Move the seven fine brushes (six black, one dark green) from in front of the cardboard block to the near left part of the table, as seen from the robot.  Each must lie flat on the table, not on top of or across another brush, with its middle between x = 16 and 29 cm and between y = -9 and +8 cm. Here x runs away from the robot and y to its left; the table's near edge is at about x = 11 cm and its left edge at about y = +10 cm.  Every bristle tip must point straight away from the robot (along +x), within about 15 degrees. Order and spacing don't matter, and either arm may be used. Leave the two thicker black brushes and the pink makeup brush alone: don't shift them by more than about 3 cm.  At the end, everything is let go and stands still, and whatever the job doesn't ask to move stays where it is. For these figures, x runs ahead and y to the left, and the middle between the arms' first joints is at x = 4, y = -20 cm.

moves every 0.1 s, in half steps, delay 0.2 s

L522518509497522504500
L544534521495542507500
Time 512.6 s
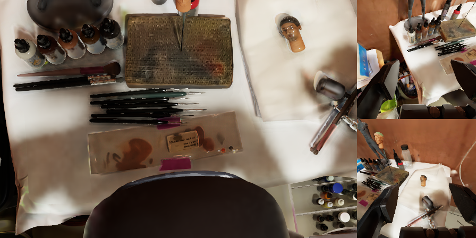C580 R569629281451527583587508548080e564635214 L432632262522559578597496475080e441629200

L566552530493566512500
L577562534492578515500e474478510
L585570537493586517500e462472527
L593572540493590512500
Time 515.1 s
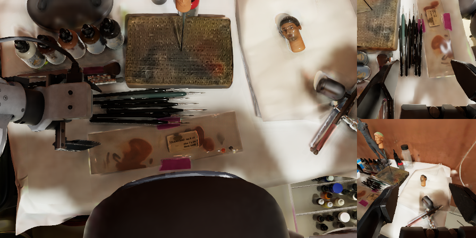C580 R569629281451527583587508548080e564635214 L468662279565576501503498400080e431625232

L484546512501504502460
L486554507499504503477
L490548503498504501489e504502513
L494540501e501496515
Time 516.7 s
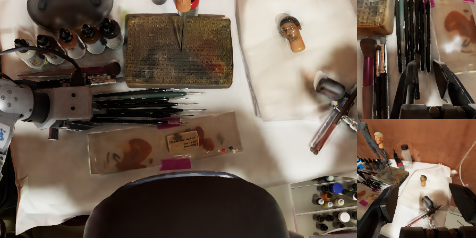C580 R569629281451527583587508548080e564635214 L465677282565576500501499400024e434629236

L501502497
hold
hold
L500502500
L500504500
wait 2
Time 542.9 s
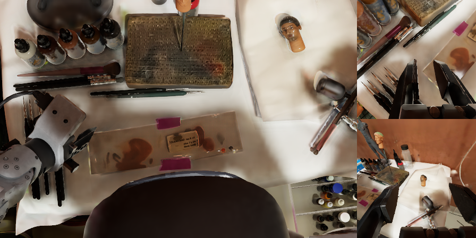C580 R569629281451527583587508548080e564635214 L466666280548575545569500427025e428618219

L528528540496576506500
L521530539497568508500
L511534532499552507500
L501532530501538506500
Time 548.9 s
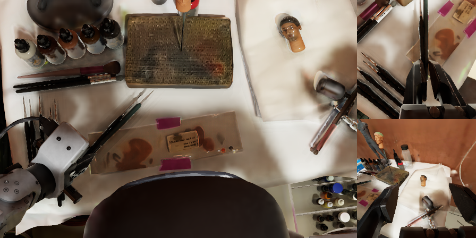C580 R569629281451527583587508548080e564635214 L462670264535579550585496447010e430612205

L470512457504414505491
L482522462504434503491
L489528468503450501491
L497528479501474502491
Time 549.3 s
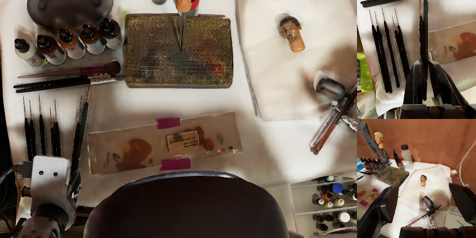C580 R569629281451527583587508548080e564635214 L456672257500577563600499501010e441616190

L502528486498490501491
L505520493
L506514495
L507506497e493496503
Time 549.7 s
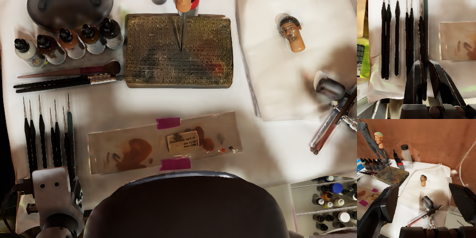C580 R569629281451527583587508548080e564635214 L455677254491577563599501513010e447619187

L508502498e491494504
L509500496501500497514
L509500496500500496509
L509500496500500496505
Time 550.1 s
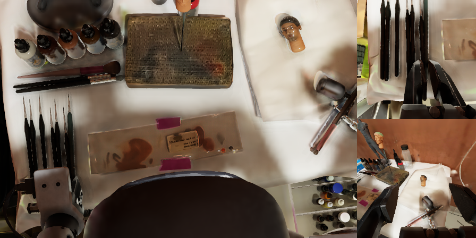C580 R569629281451527583587508548080e564635214 L454678255491577563599502513012e446619188

L508500494
L506500495
L505500497
L506500499
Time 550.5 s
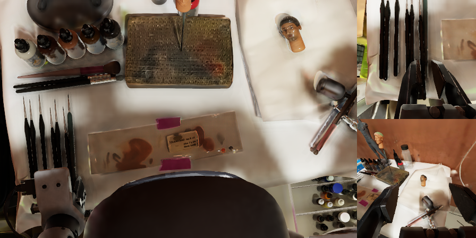C580 R569629281451527583587508548080e564635214 L455678254491577564599501513018e446619187

hold
hold
hold
hold
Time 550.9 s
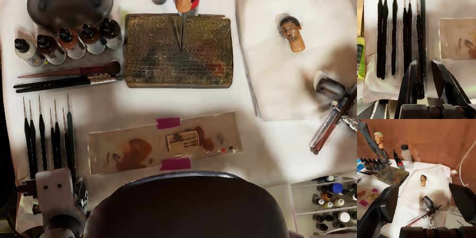C580 R569629281451527583587508548080e564635214 L456678254492577564599500513018e446619187

hold
hold
hold
hold
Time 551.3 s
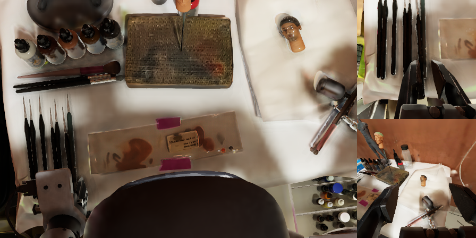C580 R569629281451527583587508548080e564635214 L456678254492577564599500513018e446619187

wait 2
L500482500
L500464500
L485448514500510500540
L472442529501520502540
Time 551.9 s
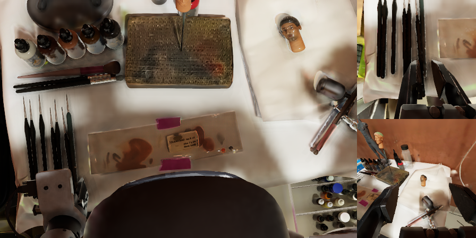C580 R569629281451527583587508548080e564635214 L456675254492577563599499513018e444617188

L461436539500530500540
L457430543502532499528
L459438540504526498516
L463446538504520500505e473450527
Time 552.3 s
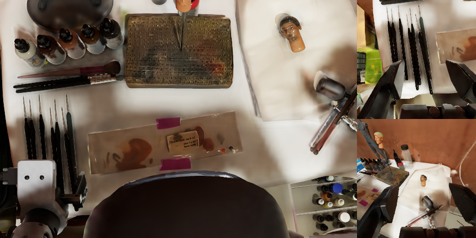C580 R569629281451527583587508548080e564635214 L451665258503579562600500495075e437609191

L471466527505510502500e484468517
L481480520505502502500
L487488515507498501500
L489492510
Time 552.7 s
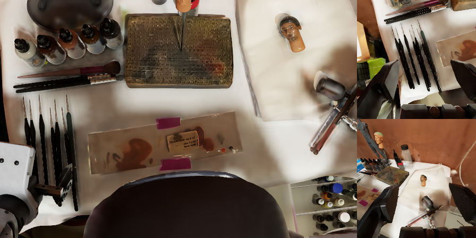C580 R569629281451527583587508548080e564635214 L447659262510578562599499486079e433601194

L489492510
L486494509
L490496507
L494498505
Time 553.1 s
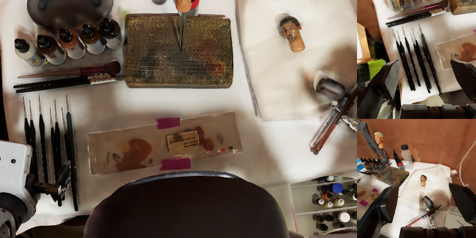C580 R569629281451527583587508548080e564635214 L447659262510577563599499486079e433601194

L497498504
hold
hold
hold
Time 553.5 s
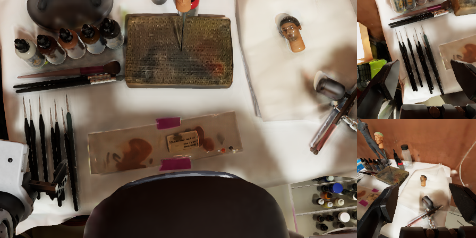C580 R569629281451527583587508548080e564635214 L446659263509577563599500487079e433601194

hold
hold
hold
hold
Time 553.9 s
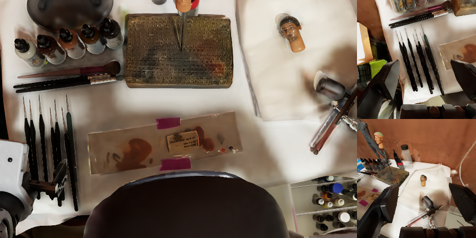C580 R569629281451527583587508548080e564635214 L446659263509577563599500487079e433601194

hold
hold
hold
hold
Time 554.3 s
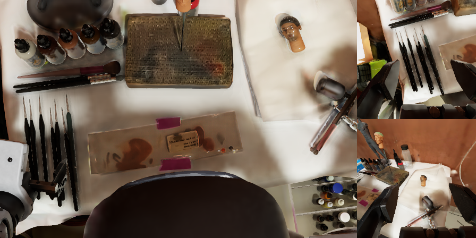C580 R569629281451527583587508548080e564635214 L446659263509577563599500487079e433601194

hold
hold
hold
hold
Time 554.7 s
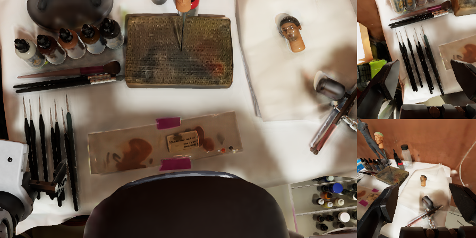C580 R569629281451527583587508548080e564635214 L446659263509577563599500487079e433601194

done
